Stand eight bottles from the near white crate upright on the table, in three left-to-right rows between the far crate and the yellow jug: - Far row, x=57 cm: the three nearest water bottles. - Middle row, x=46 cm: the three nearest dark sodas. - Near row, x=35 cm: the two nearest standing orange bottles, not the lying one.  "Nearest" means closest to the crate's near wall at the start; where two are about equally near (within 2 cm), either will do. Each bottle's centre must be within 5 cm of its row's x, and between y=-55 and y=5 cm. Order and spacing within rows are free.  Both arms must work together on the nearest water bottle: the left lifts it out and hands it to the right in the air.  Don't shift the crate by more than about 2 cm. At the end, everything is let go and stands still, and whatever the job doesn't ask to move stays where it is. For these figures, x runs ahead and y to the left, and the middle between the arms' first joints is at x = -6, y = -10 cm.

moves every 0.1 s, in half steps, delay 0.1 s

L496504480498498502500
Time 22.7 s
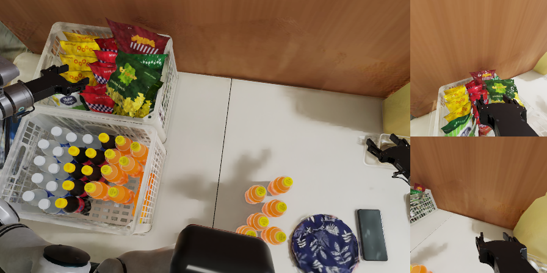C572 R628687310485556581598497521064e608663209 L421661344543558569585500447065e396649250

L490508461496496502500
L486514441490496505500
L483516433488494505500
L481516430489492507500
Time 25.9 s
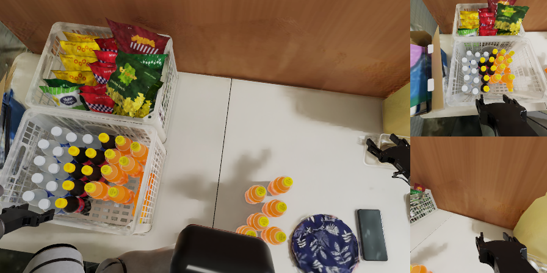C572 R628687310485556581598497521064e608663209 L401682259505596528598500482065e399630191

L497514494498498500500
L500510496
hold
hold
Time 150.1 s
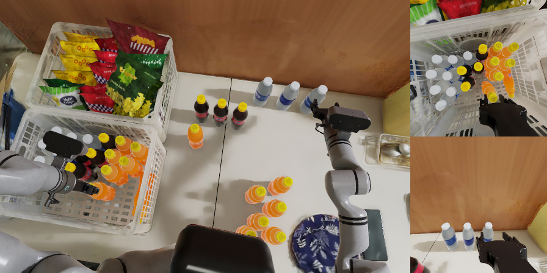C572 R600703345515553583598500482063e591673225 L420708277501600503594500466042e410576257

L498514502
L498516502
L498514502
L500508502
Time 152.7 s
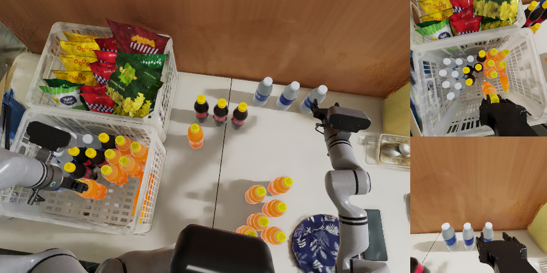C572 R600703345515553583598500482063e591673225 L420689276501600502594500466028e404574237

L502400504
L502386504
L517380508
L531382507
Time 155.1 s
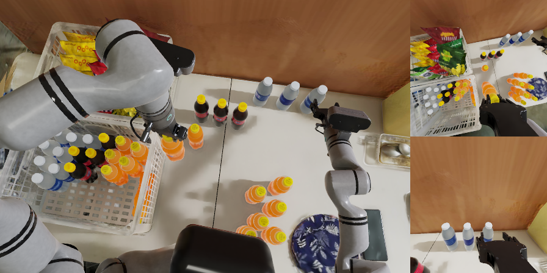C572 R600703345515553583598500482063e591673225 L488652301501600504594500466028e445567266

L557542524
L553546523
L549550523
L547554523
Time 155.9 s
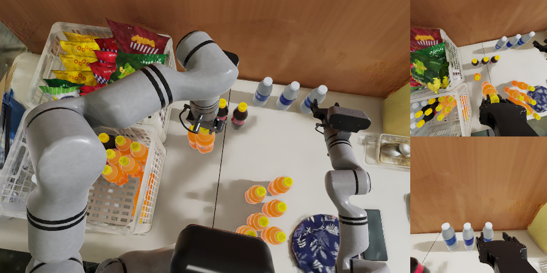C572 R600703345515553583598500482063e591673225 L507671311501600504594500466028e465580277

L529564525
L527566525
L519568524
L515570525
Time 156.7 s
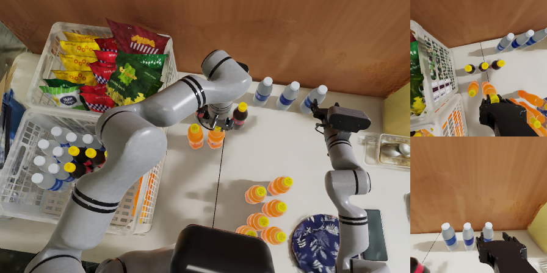C572 R600703345515553583598500482063e591673225 L514696321501600504594500466028e476599283

L501548506
L500538504
L500530502
L500526500
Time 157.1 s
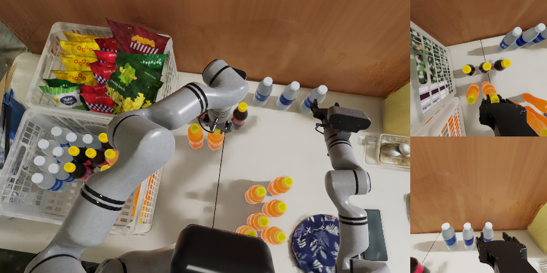C572 R600703345515553583598500482063e591673225 L514706322501600503594500466028e478606285

L500522502
L500518502
L500514502
L500514502
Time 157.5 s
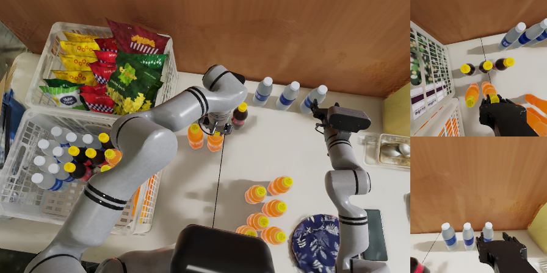C572 R600703345515553583598500482063e591673225 L514710322501600503594500466028e478609285

L498510504
L500508502
L500508502
L500508500
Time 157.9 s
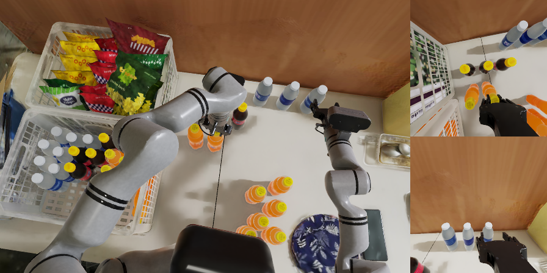C572 R600703345515553583598500482063e591673225 L514712322501600503594500466028e478610285

hold
hold
hold
L500500502500500500523
L500500502500500500523
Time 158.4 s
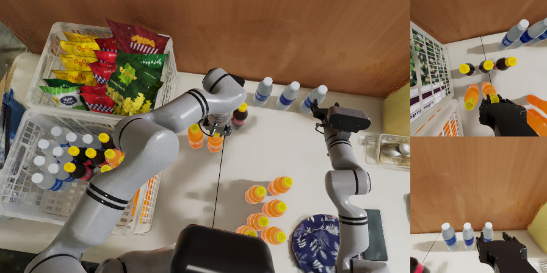C572 R600703345515553583598500482063e591673225 L514712322501600503594500466029e478611285

L500500500500500500520
L498498496498500500505
L498478496
L500458498
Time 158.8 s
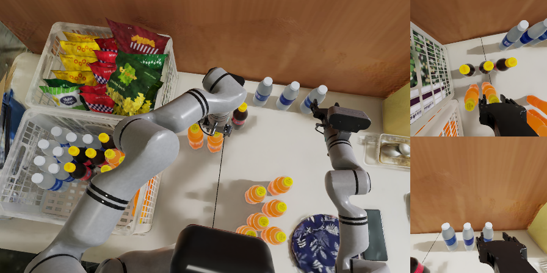C572 R600703345515553583598500482063e591673225 L514711322501600503594500466049e478609285

L502432500
L502416496
L502400498
L504392498
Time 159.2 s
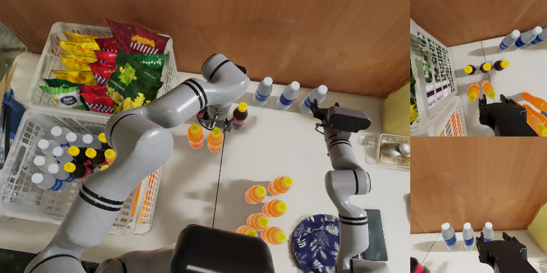C572 R600703345515553583598500482063e591673225 L514696322500600503594500466049e477602284

L504432500
L504476498
L499500494
L500500496
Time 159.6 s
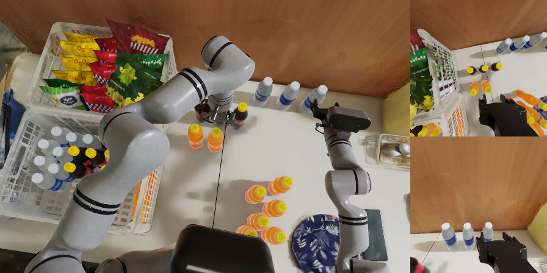C572 R600703345515553583598500482063e591673225 L514687323501600504594500466049e477598283

L502498496
L502498496
hold
L502500496
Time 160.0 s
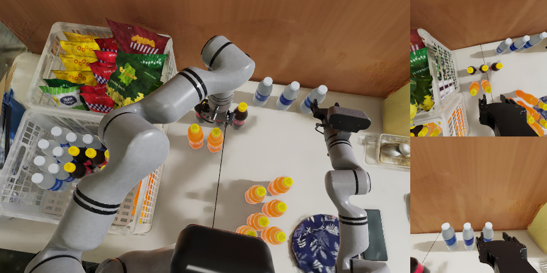C572 R600703345515553583598500482063e591673225 L514687323501600503594500466049e477598283

L502500496
hold
hold
hold
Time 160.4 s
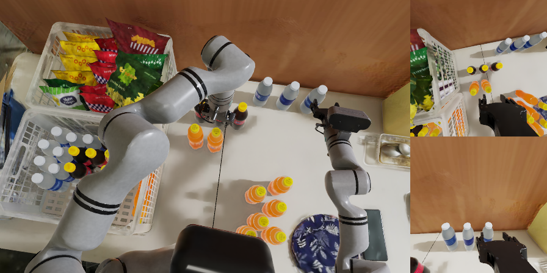C572 R600703345515553583598500482063e591673225 L514687322501600503594500466049e477598283

hold
hold
hold
hold
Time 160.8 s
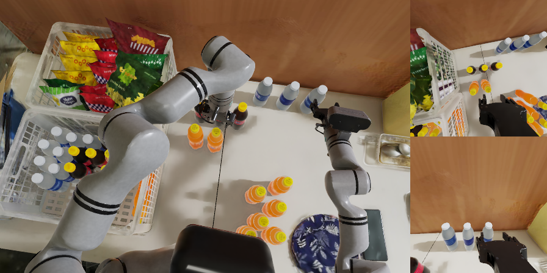C572 R600703345515553583598500482063e591673225 L514687322501600503594500466049e477598283

done
